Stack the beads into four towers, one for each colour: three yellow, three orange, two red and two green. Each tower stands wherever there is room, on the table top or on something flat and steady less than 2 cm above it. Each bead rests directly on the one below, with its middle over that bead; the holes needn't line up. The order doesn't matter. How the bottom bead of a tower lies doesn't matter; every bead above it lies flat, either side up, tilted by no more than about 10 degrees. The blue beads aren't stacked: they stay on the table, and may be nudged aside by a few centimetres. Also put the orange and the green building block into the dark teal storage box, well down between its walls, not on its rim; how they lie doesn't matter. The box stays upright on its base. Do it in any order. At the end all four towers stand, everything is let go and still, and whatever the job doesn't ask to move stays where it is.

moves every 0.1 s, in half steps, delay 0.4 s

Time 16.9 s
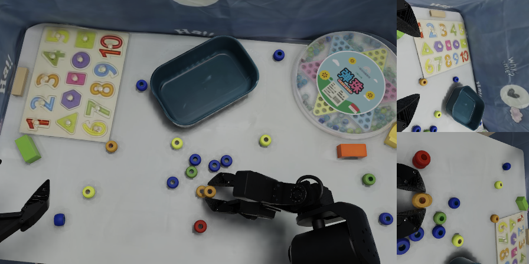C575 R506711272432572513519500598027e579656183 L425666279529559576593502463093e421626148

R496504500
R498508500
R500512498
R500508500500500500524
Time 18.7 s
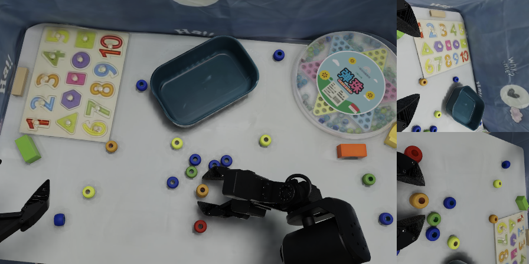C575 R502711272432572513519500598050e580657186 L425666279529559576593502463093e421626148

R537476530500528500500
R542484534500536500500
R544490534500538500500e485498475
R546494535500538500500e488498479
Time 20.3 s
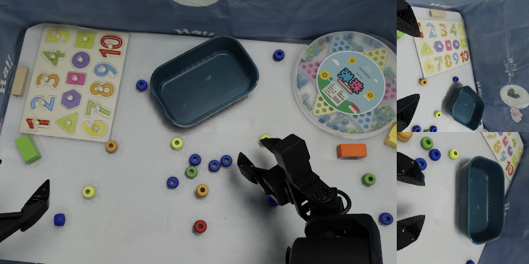C575 R532702297466571561587499549050e563658178 L425666279529559576593502463093e421626148

R517516512500522500500
R513518509498518500500e500502504
R511514505498512500500
R511510507500510500500
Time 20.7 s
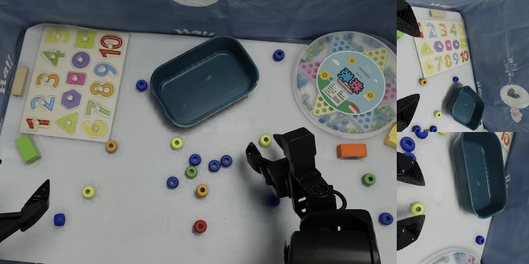C575 R539704301479572566595500530050e557658179 L425666279529559576593502463093e421626148

R504510504500508500500
R504512502500508500500
R502512502500508500500
R504516500498506500500e512500501
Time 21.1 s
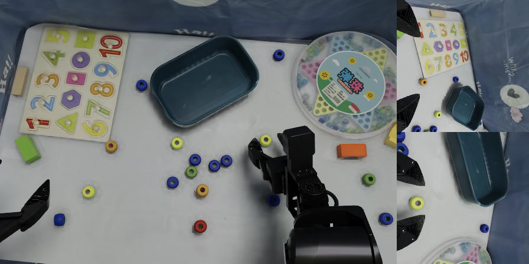C575 R541707303487572568598500519050e555659180 L425666279529559576593502463093e421626148

R502512500498504500500e516500500
R506506501
hold
hold
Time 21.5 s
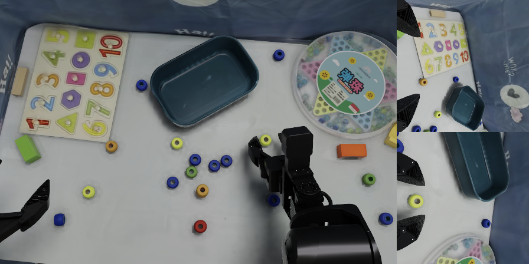C575 R542709304491572569599500514050e555659180 L425666279529559576593502463093e421626148

hold
R502518502
R502534502
R502542496
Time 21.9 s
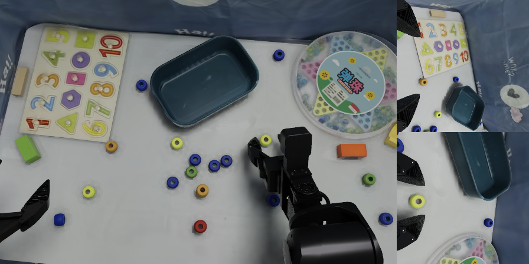C575 R542710304492572569599500512050e557659180 L425666279529559576593502463093e421626148

R499538494e530498497
R499526494500502500486e538500500
R502514498500500500486
R498506498500498500470
R498504498500500500477
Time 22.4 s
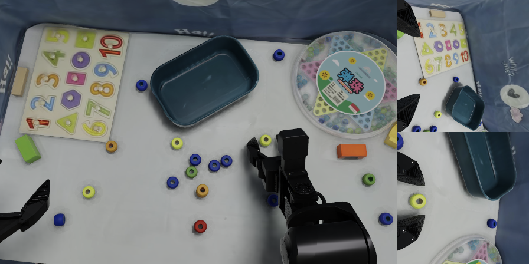C575 R542715304492572569599500512050e558659180 L425666279529559576593502463093e421626148

R498500500500500500484
R498502498498500500491e506500503
R498502498498500500491
R500502498500498500491
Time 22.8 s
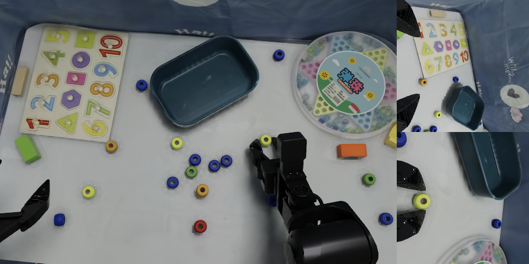C575 R542718304492572569599500512030e562658180 L425666279529559576593502463093e421626148

R500484498
R500466498
R500436504
R501418506e518504520
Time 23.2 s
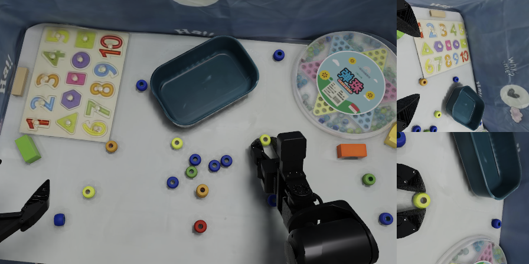C575 R542718304492572569599500512027e563659180 L425666279529559576593502463093e421626148

R501406510e517504528
R505406510
R501440510
R499474510
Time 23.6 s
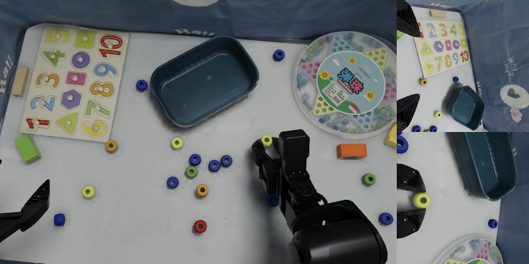C575 R542711303491573568599500512027e563659181 L425666279529559576593502463093e421626148

hold
hold
R482498504500496500490e501502508
R435496511502486502490e510502519
